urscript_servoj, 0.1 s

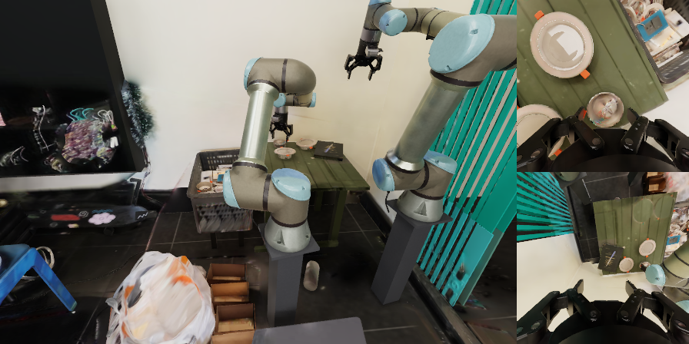R joints 80 -106 97 -99 -94 10, 460 -231 420, 30 -11 -95, 34 94 0, 88. L joints 62 -44 68 -114 -91 17, 735 33 42, 0 0 -100, 69 73 0, 88. Camera -581 531 603, 84 -23 -49, -26 -96 0
servoj([1.4025, -1.8495, 1.6862, -1.7276, -1.6368, 0.1811]) # right
rq_move(0) # right
servoj([1.0859, -0.7762, 1.1873, -1.9879, -1.5804, 0.2883]) # left
rq_move(0) # left

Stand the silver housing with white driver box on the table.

servoj([1.1299, -0.8615, 1.3177, -2.0328, -1.5804, 0.2963]) # left
